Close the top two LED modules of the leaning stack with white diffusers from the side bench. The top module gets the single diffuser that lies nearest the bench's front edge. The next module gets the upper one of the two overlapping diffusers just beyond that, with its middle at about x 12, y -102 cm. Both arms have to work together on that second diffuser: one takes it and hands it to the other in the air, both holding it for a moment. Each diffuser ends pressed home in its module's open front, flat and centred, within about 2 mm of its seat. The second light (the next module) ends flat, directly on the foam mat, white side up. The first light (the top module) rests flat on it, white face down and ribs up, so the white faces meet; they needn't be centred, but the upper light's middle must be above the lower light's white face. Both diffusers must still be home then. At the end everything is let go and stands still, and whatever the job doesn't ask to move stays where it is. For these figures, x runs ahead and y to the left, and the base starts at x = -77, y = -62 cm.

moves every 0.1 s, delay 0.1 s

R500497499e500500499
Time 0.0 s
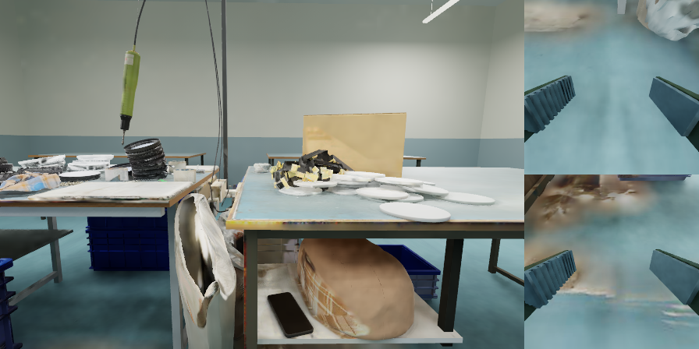C507 R602688397502566575600499498086e603658260 L402709383501569572600499500086e393661247 E500508

R498491494499501502500e499501497 L501500499
R497481487499503504500e498501495 L501500499
R497472481500504504500e498502492 L501501499
R497466475499506505500e497502490 L501501498
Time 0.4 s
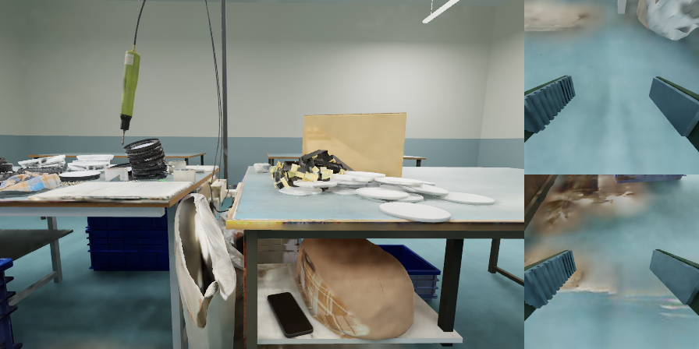C507 R604673390502566575600505493086e606655257 L405705381501569572600499500086e396656245 E500508

R498461468499507506500e496502490
R499458461499508506500e496502488
R500459455498510506500e496502487
R501459451499510506500e496502487
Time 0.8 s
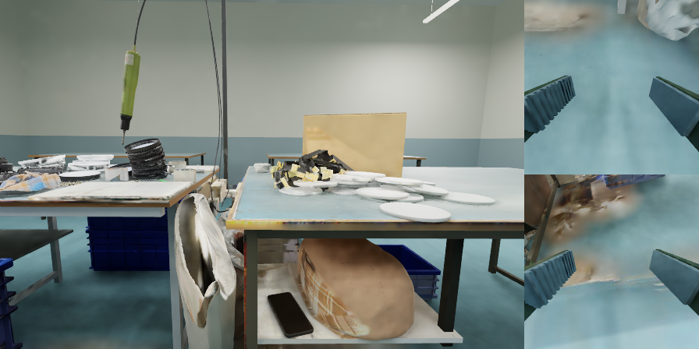C507 R602661375506567574597513480086e601660253 L402709383501569572600499500086e393661247 E500508

R502462448500511506500e496502485
R502467447500511506500e496502486
R501471449500510506500e496501488
R500478453499509505500e496501491
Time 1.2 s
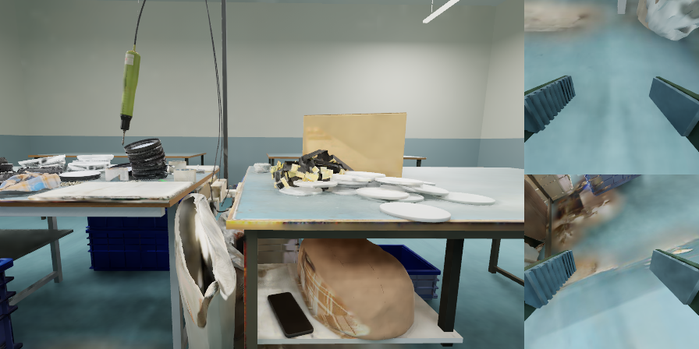C507 R603645352512568573591522464086e599660247 L402709383501569572600499500086e393661247 E500508

R499483460499508504500e497501492
R500489470500506503500e498500494
R500495483500503501500e499500495
R498500494e500500499
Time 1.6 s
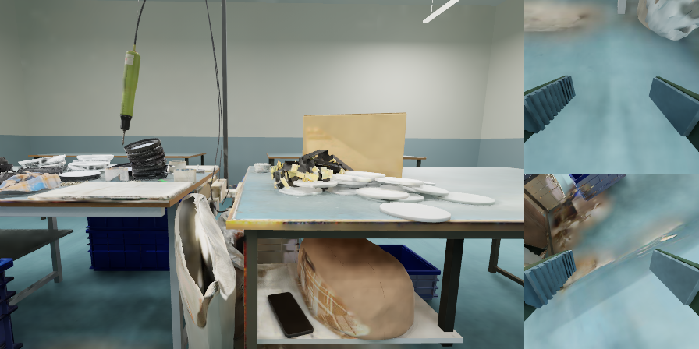C507 R603639339517568571586526455086e598661244 L402709383501569572600499499086e393661247 E500508

R498501500
hold
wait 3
R499495500 L500494501500500500494
R499488500 L500488500500500500494
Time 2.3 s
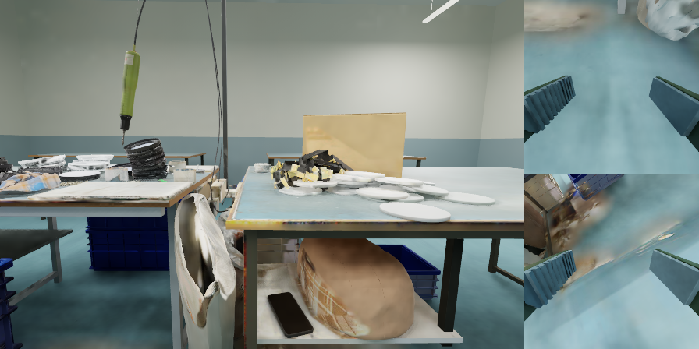C507 R606634338516569571586526456086e602656247 L405703381501569573600499500082e396656245 E500508

R500486501 L500486500
R500486501 L500487500
R500486501 L500487500
R500485501 L500486500
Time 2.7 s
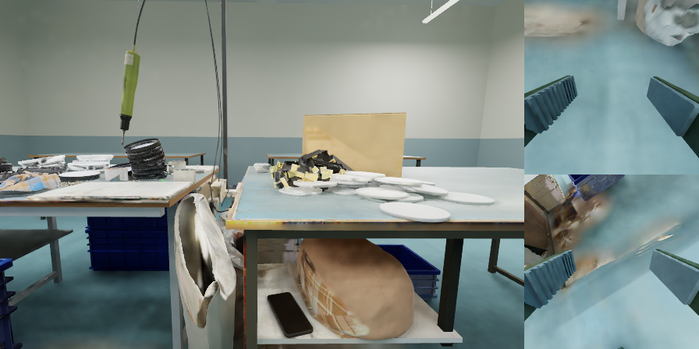C507 R606628338516569571586526456086e602655257 L405697381501569573600498500081e396656245 E500508

R500485501 L500486500
R500488501 L500489500
R500488501500500500491 L500489500500500500494
R500486500500500500491 L500487500500500500494
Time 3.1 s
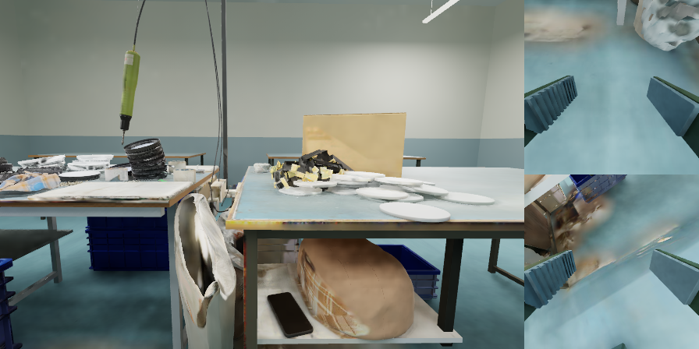C507 R605623338515569571586526456080e602653266 L405692381501569572600498501077e395656246 E500508

R500485501 L500486501
R500486501 L500486501
R500486501e494491527 L500487500
R500485501e463491527 L500487500
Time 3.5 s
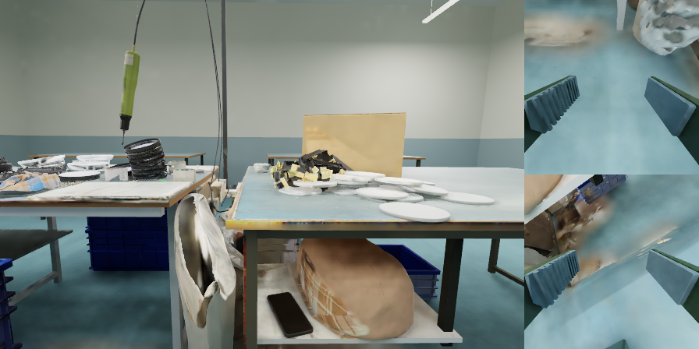C507 R606617338516569571586525456078e597649278 L405686381501569573600498501076e394656247 E500508

R500485501 L500486500
R498489501 L500488500
R496489500501501502495 L500489500500500500494
R498487500500500501495e444473525 L500487500500500500494
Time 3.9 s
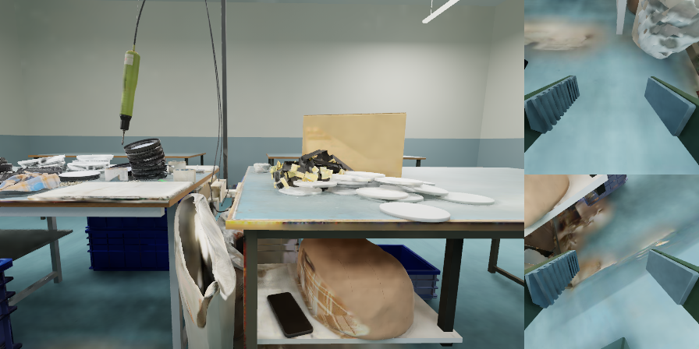C507 R606612338517569571586525455075e577642289 L405681381501569572600498501072e394656249 E500508

R498486501e448468527 L501486501
R497485501 L500487501
R498485501 L500487500
R499486501 L500486500
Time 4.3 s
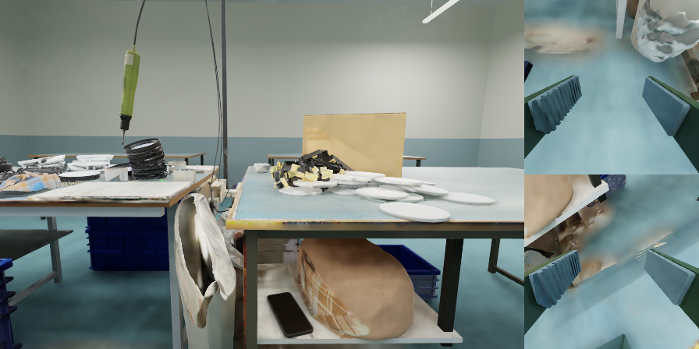C507 R606606338516569570586525456074e561630299 L405675381501569573600498501071e393656251 E500508

R500485501 L500486500
R499487501 L500488500
R499488501501500501495e508495492 L500488500500500500493e500483498
R499486500501500500495e505492494 L500487500500500500493e500483499
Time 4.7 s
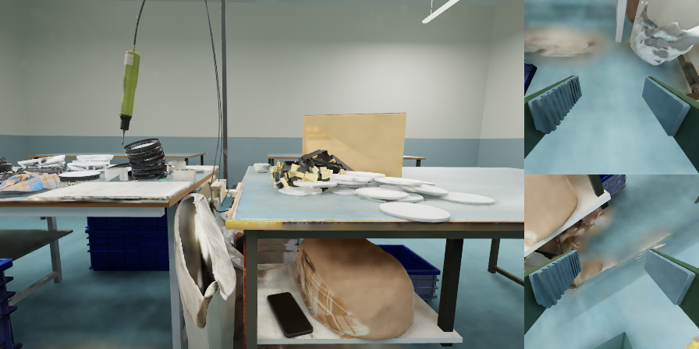C507 R605600339515569571586527456071e556621305 L405669381501569573600498501066e393653252 E500508

R500484499e508491492 L500485500e501479498
R500485500 L500485500
R501485500 L500484500
R500485500e502486499 L500485500e500484500
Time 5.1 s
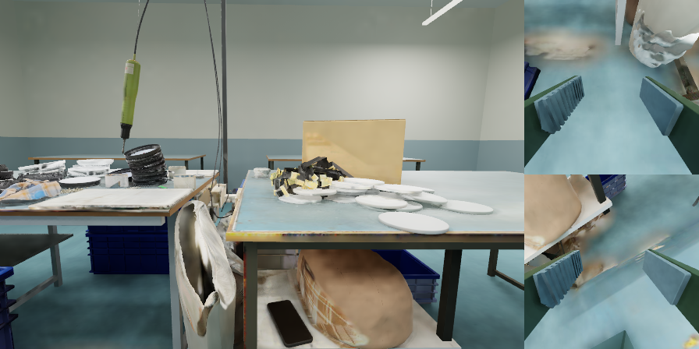C507 R603604342516569570586526455070e554626307 L402672385501569573600498500065e390656256 E500508

R499484500e512494486 L500485500e501475496
R500487499e506491493 L500487500e501481498
R500487500500500500495e506491493 L500487500500500500494
R501485500500500500495 L500485500500500500494
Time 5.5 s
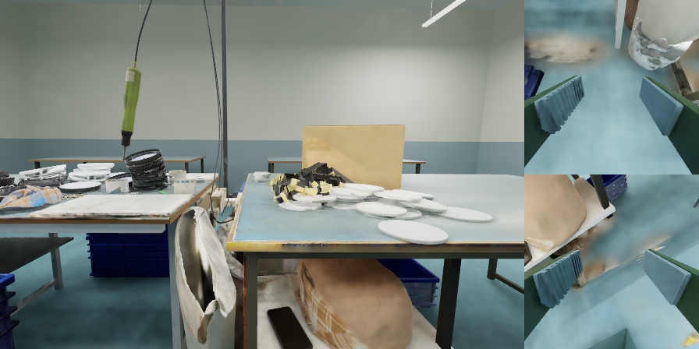C508 R603611340515569570586526456067e554633305 L402680381500569573600498501060e391664253 E500508

R500484500 L501485500
R499485500 L500486500
R499485500e505490494 L500485500e500481498
R500484500e511493488 L500484500e500476496
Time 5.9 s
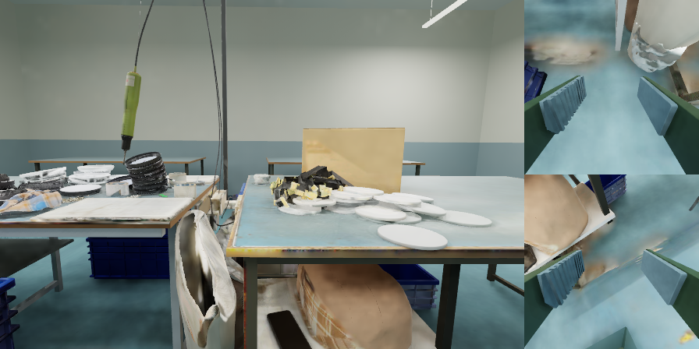C507 R605607343515569571586527456066e555627310 L405676385501569573600498501059e393662257 E500508

R500484500 L500484500
R500487500 L500487500
R500487500501500500495e510495490 L500488500500500500494e501480497
R500486500501499500495e517499482 L500486500500500500494e501473494
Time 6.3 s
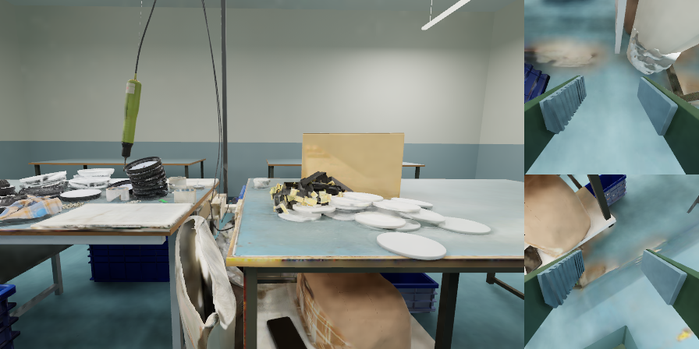C508 R610606342515569571586527456063e560627308 L409675383500569572600498501056e398660254 E500508

R500484499e506488492 L500484500e500478497
R500484499e506488493 L500485500e501479497
R500484499e505488494 L500484500
R501485499e492478508 L500484500
